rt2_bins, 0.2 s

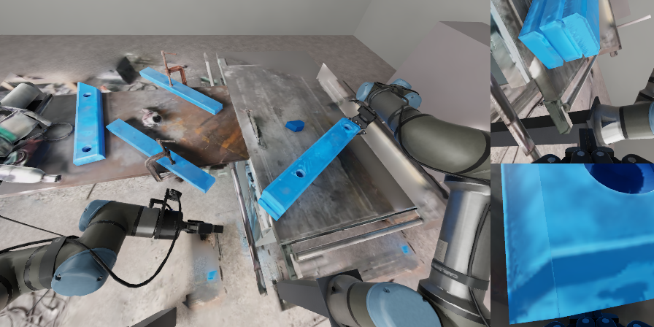R 671 -718 38, -12 45 -88, 91 40 8, 0. L 270 13 151, -16 -92 -37, -33 -30 89, 0. Camera 149 9 705, 52 -18 -84, -19 -98 9

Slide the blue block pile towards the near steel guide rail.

0 127 129 127 128 128 128 254 127 127 127 127 128 128 255
